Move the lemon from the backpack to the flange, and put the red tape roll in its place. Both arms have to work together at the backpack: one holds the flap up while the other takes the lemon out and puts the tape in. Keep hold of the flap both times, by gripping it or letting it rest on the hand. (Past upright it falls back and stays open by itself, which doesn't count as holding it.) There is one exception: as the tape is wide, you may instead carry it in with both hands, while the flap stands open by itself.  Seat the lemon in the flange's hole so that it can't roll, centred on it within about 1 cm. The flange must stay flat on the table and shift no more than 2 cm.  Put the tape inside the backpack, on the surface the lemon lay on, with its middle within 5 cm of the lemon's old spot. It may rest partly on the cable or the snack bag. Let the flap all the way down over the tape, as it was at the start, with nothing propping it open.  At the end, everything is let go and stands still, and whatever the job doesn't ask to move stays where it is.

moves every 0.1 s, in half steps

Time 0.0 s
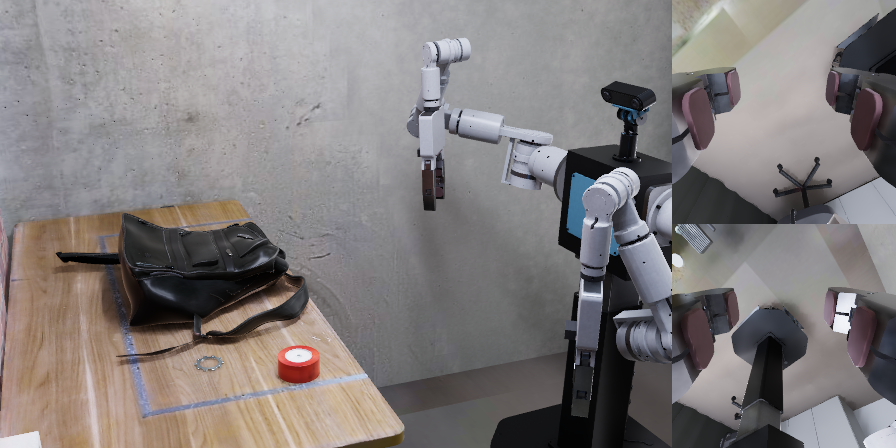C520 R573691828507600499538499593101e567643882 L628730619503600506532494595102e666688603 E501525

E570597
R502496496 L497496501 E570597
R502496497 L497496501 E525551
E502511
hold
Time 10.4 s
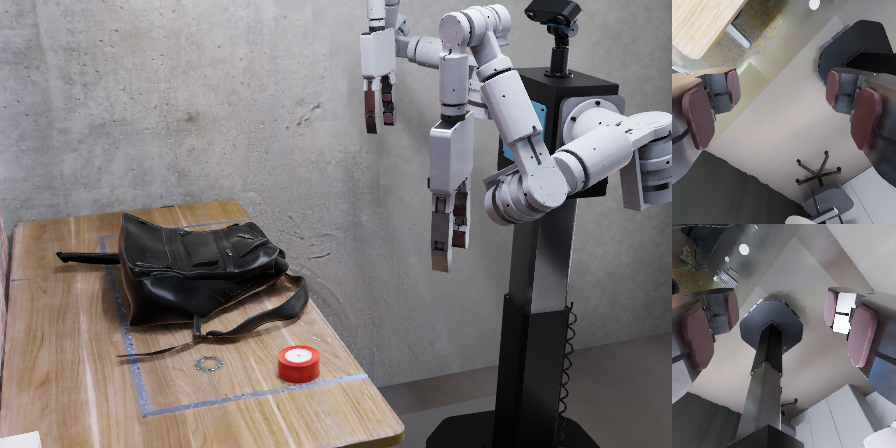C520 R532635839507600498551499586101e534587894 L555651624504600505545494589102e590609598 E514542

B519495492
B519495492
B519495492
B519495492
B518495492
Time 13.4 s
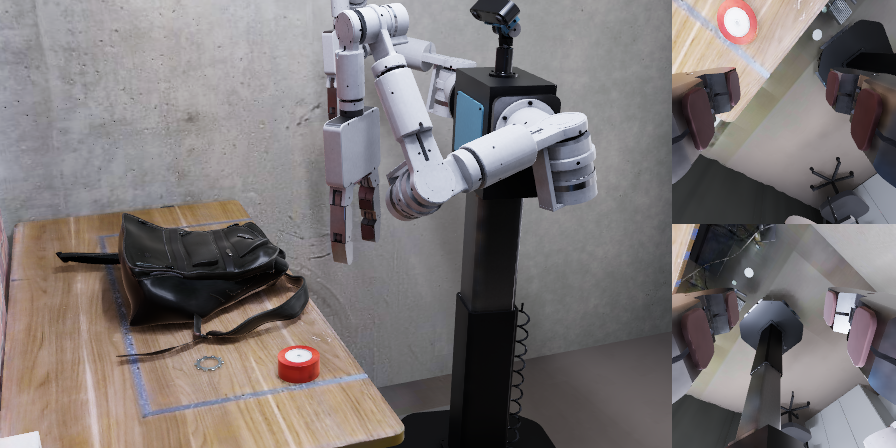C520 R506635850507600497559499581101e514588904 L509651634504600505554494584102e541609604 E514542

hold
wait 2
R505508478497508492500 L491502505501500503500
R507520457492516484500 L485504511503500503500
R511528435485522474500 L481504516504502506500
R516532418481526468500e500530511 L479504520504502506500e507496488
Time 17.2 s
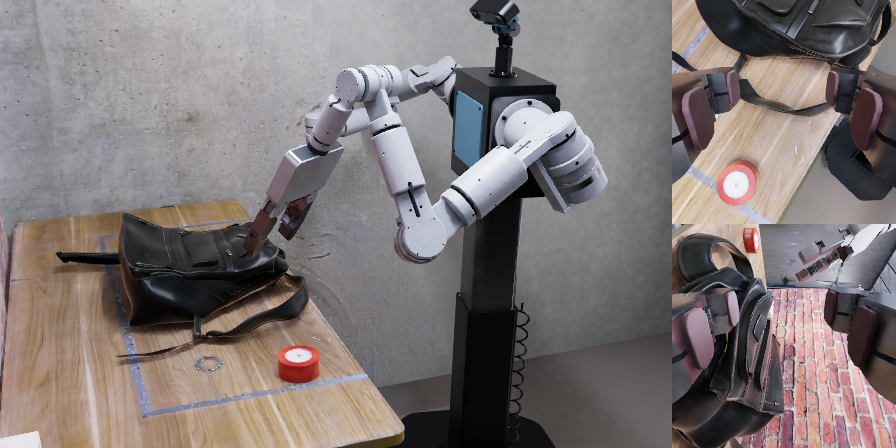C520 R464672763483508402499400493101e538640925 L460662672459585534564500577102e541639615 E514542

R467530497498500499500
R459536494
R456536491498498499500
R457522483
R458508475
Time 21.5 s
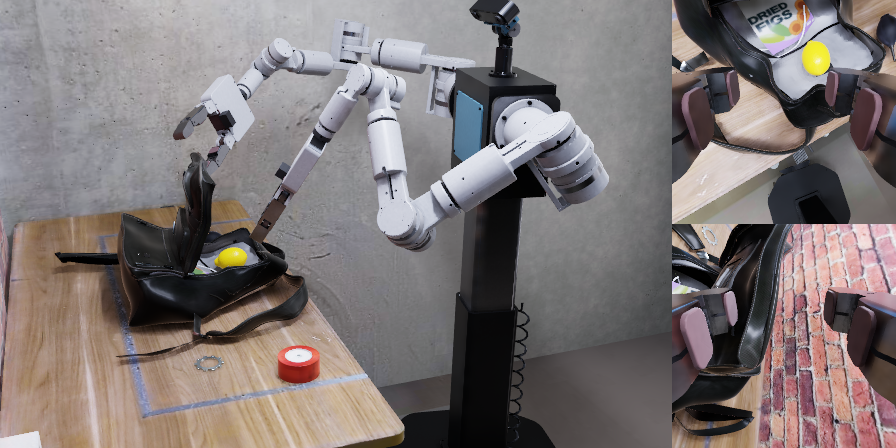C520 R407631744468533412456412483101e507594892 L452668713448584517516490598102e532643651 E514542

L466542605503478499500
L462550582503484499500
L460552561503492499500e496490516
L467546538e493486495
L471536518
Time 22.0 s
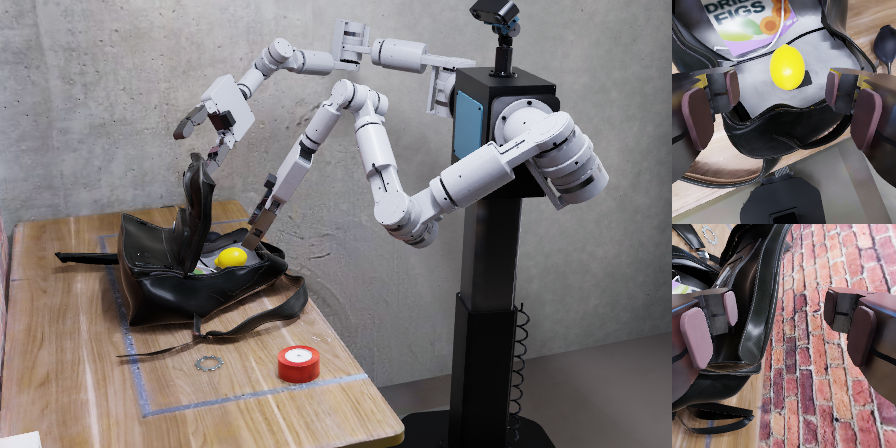C520 R406631744467534412456412483101e507594892 L442681731448584513506488599102e531642661 E514542

L485518511
L497504501
hold
hold
L491518505500506500482
L481534510500510500482
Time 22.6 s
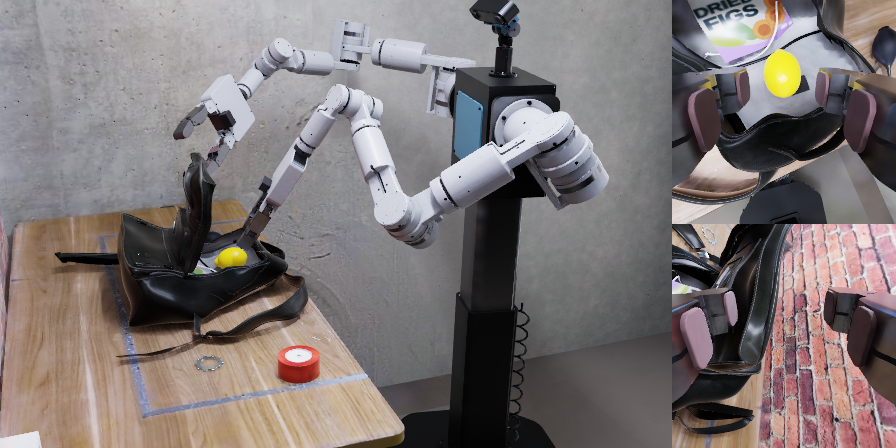C520 R406631744467534412456412483101e507594892 L439684733447584515509488599083e531643661 E514542

L477544508498508499500
L475546507498506499500
L474548507
L472550506
L479540504
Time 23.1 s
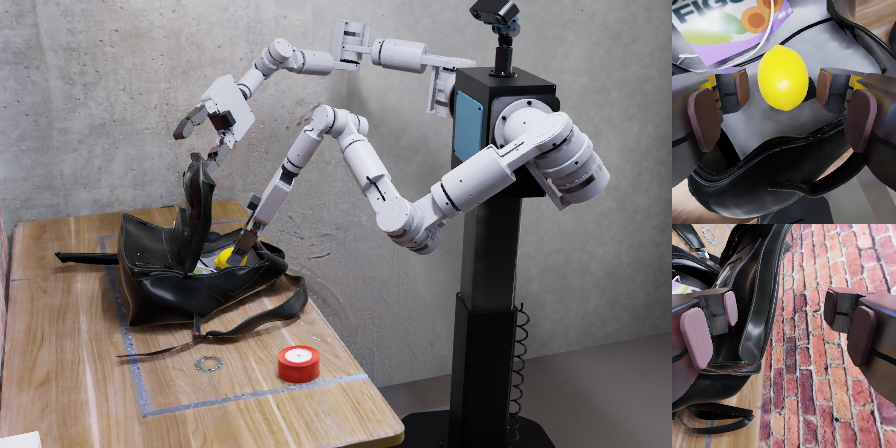C520 R406631744467534412456412483101e507594892 L432697735448584516512489599084e533646660 E514542

L485528505
L492514503
hold
hold
hold
L500498500500500500495
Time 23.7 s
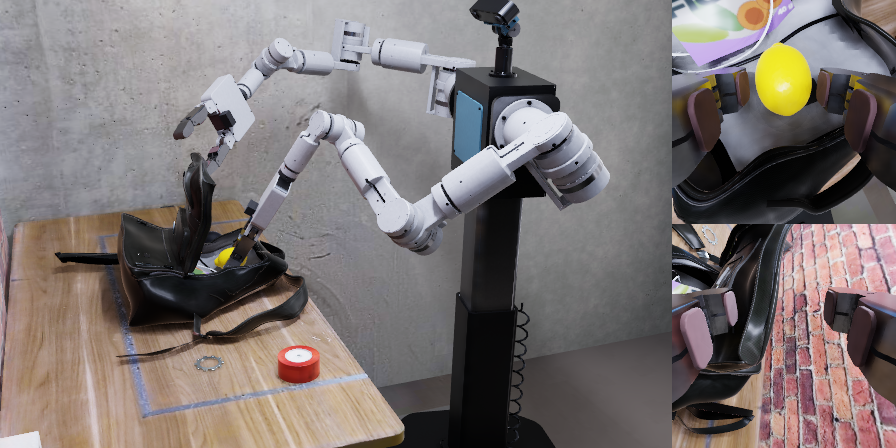C520 R406631744467534412456412483101e507594892 L431699735449584516512489599081e533646661 E514542

L500500500500500500495
L500500500500500500493
L500498500500500500495
L498500499500500500493
L500500500500500500493
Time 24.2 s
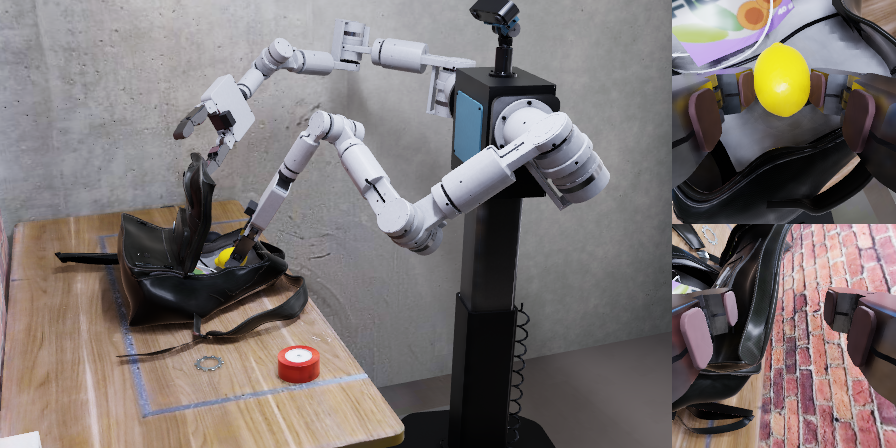C520 R406631744467534412456412483101e507594892 L431700735449584516512489599063e533646661 E514542

L501498498500500500493
L500498500500500500493
L500500500500500500493
L501500498500500500493
L500500500500500500493
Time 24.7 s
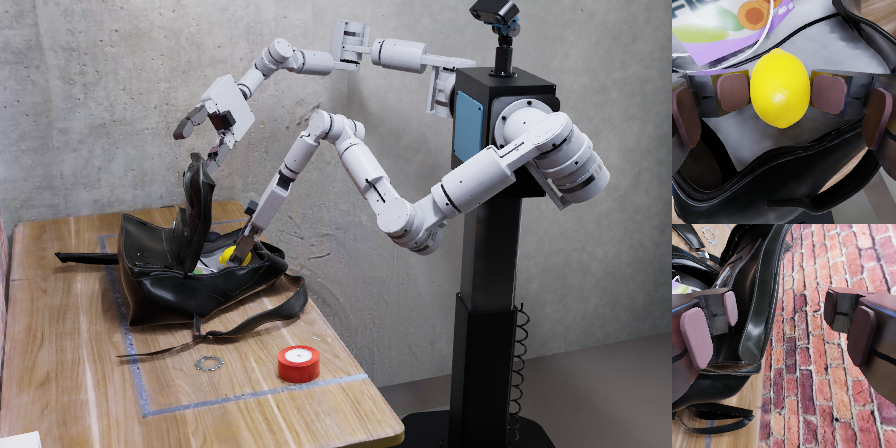C520 R406631744467534412456412483101e507594892 L431699735448584516512489599034e533646661 E514542

L499500502500500500493
L500500500500500500493
L501498498500500500493
L500500500500500500495
L499500502500500500495
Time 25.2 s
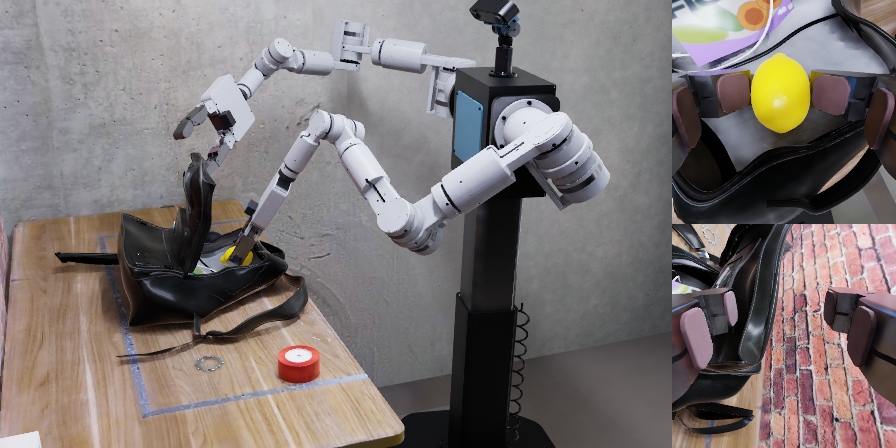C520 R406631744467534412456412483101e507594892 L431699735448584516512489599025e533646661 E514542

L500500500500500500507
hold
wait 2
L506476496
L512456492
L519430484
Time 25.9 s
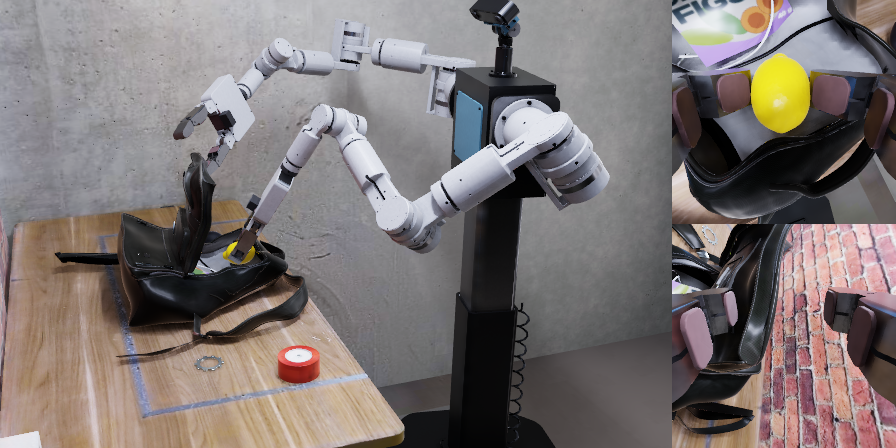C520 R406631744467534412456412483101e507594893 L433694734449585516513489599025e532644659 E514542

L526412478
L530410452501502503500
L538416427499504502500
L537446403499506502500e500492420
L532474388499506502500e512510406
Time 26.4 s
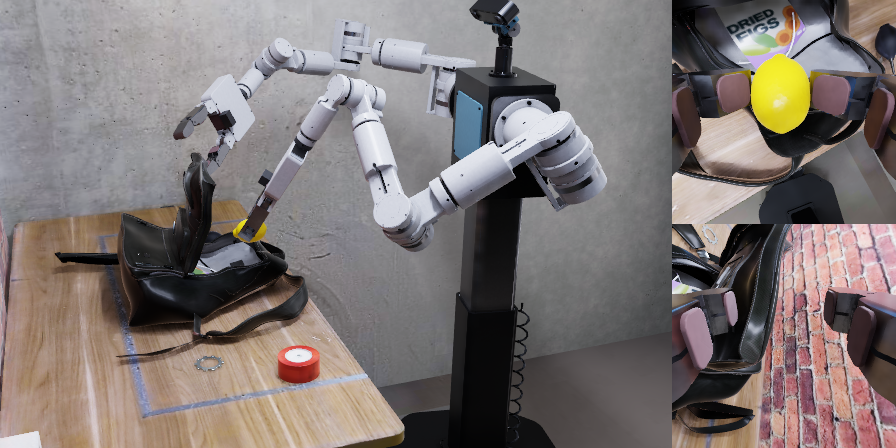C520 R406631745467534412456412483101e507594893 L443674716448584518517490598025e531640647 E514542

L527494375497506501500
L520504375497508501500
L499516374496510500500
L479524375496512500500
L456532385496512500500
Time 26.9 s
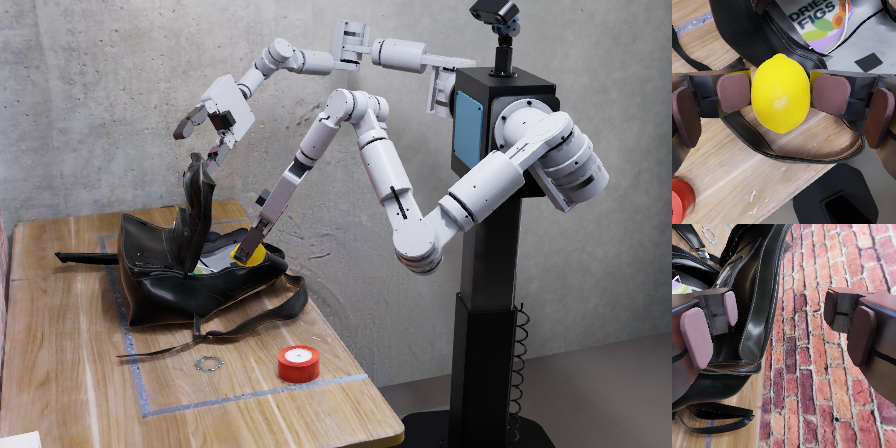C520 R406631744467534412456412483101e507594893 L443678684450584520528494596025e538644623 E514542

L437542395495514502500
L425546407495516502500
L421548414494514500500
L430546424494512498500
L433536432496512500500
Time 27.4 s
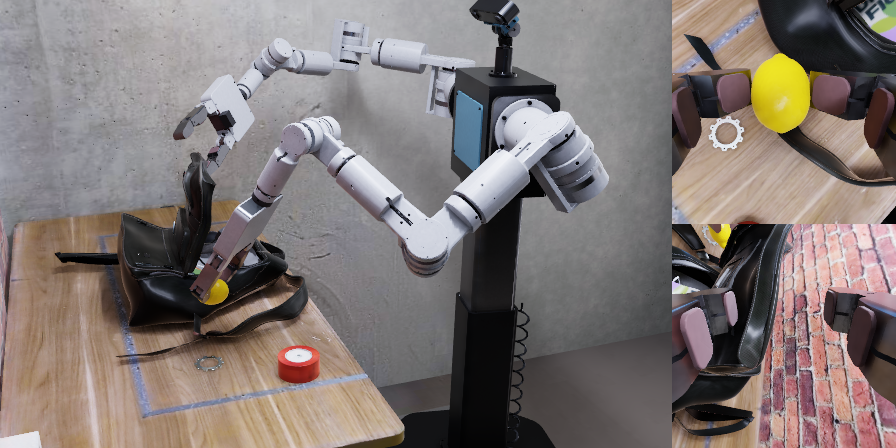C520 R407631744468534412456412483101e507594892 L424691661453585523542499591025e542641613 E514542

L448528448497510501500
L462520461498506499500
L480510479
L495500496e497504507
hold
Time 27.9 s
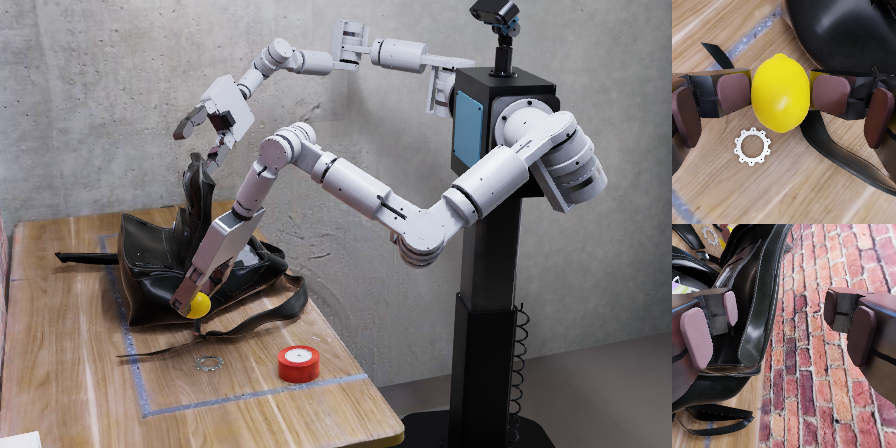C520 R406631744468534412456412483101e507594892 L417694654453585524546500589025e540637613 E514542

hold
hold
hold
L508508480
L520520461
L530530443
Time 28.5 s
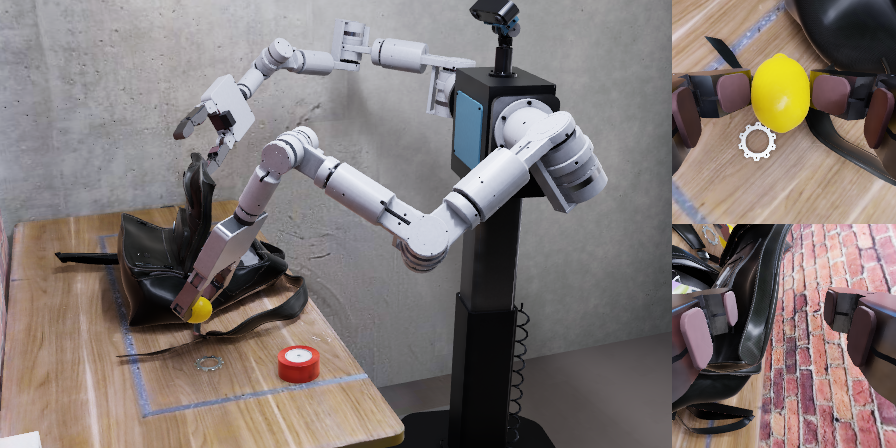C520 R406631745467534412456412483101e507594893 L419696649453585524546500589025e543639611 E514542

L533534434
L531538439
L528542447
L519548464
L511550478
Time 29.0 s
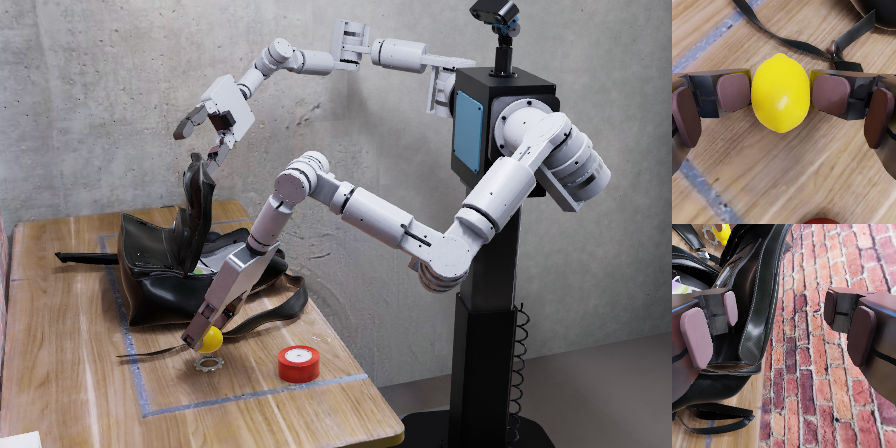C520 R406631744467534412456412483101e507594892 L426707636453585524546500589025e551646603 E514542

L506542491
L503534497
L503518499
L500504500
L500500500
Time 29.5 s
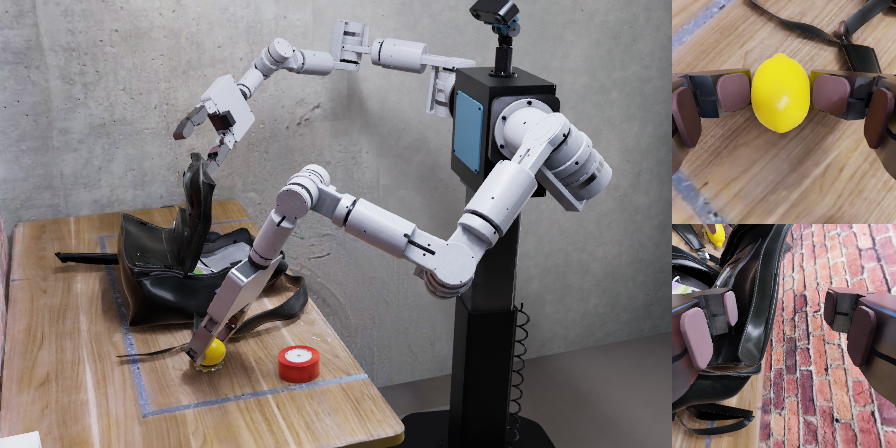C520 R406631744468534412456412483101e507594892 L427713636453585524546500589025e554649603 E514542

hold
hold
L498498499500500500540
L500500500500500500540
L500500500500500500540
L500500500500500500540
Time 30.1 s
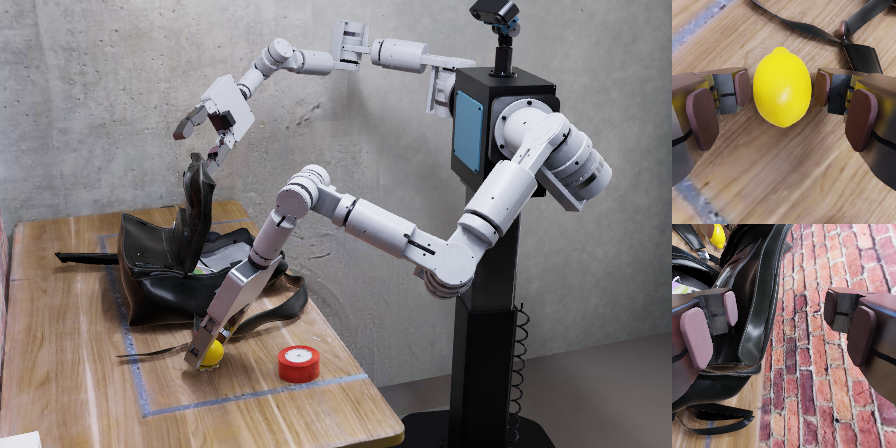C520 R406631744467534412456412483101e507594892 L427713635453585524546500589085e554649603 E514542

L500500500500500500524
L500500500500500500507
hold
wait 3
L511480494
L522462489
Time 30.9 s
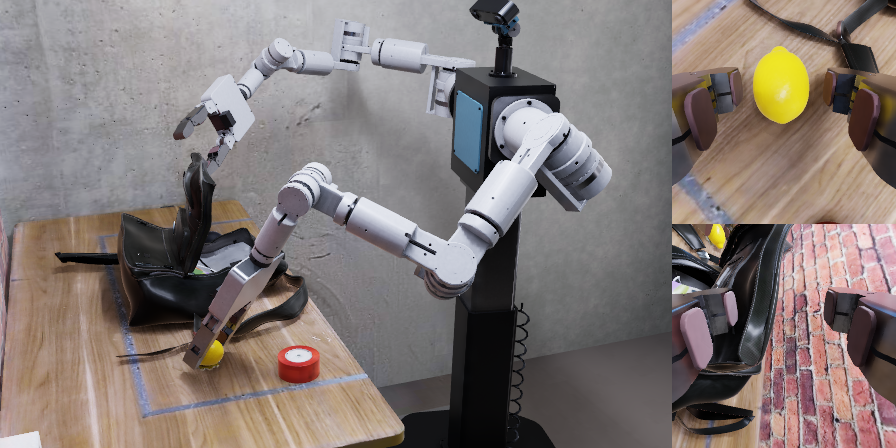C520 R406631744467534412456412483101e507594892 L428711635454585524546500589100e555649601 E514542

L532438480
L542420476
L568424465499508502500
L593438456499514502500
L607472448499520502500
